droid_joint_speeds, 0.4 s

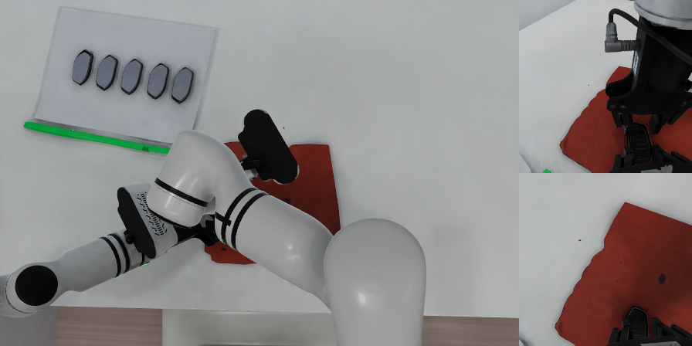R joints 71 110 -146 -59 68 70 124, 313 -51 37, 1 0 -100, -85 -52 0, 29. L joints -49 -99 -1 -81 27 20 83, 297 -19 21, 35 -58 -74, -86 -51 0, 29. Camera 282 -191 843, 9 14 -99, 3 -99 -14

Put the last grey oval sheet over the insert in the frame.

[-0.24, -0.38, -0.08, -0.68, -0.07, 0.08, 0.11, 0.54, 0.00, 0.00, 0.00, 0.00, 0.00, 0.00, 0.00, 0.70]
